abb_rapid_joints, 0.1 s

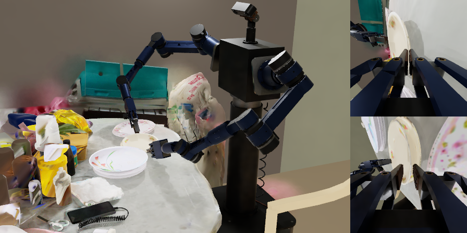R joints 148 -33 76 -15 50 -18, 453 -225 60, -4 78 -62, -5 -62 -78, 19. L joints 35 65 -76 -21 -17 49, 443 -32 28, 14 -89 -43, -8 42 -90, 2. Camera 935 1678 851, -32 -88 -34, -94 34 0
T_ROB_R: MoveAbsJ [147.7,-33.5,76.1,-15.1,49.9,-18.3], vmax, fine, tool0;
T_ROB_R: g_MoveTo 19.3;
T_ROB_L: MoveAbsJ [35.0,64.7,-75.6,-20.9,-17.5,48.6], vmax, fine, tool0;
T_ROB_L: g_MoveTo 2.0;

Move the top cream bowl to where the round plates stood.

T_ROB_R: MoveAbsJ [147.7,-33.9,76.1,-15.4,49.6,-18.3], vmax, fine, tool0;
T_ROB_R: g_MoveTo 20.9;
T_ROB_L: g_MoveTo 0.0;
